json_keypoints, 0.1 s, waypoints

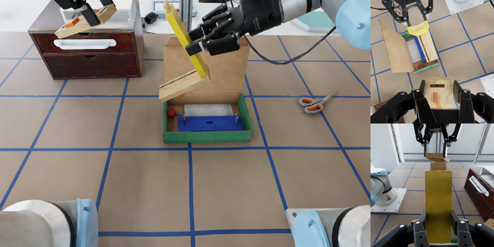R 357 5 330, 2 88 -47, 100 0 4, 44. L 354 176 392, -4 -38 -93, -94 33 -10, 52. Camera -78 32 577, 65 -3 -76, -2 -100 2
{"right": {"points": [354.7, -100.4, 386.8, 324.7, 5.3, 328.8, 388.8, 5.5, 331.4]}, "left": {"points": [358.4, 221.1, 502.6, 319.9, 187.7, 388.1, 388.0, 164.0, 395.1]}}

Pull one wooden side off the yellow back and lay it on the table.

{"right": {"points": [355.2, -100.5, 386.6, 344.7, 5.8, 330.8, 369.0, 4.7, 329.3]}, "left": {"points": [367.7, 243.0, 440.0, 345.5, 224.4, 322.4, 369.4, 202.1, 326.0]}}
